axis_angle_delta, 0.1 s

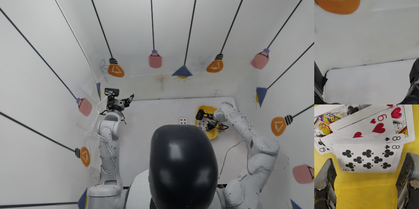R 468 -312 17, 3 16 -99, 88 -47 -5, 86. L 556 246 339, 95 -14 -26, -14 -99 2, 120. Camera 15 35 1258, 45 1 -89, -2 -100 -2

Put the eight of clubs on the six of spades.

right position: 0.0 0.1 -0.2; rotation: -0.03 -0.01 1.00 0.6; gripper: 8.2
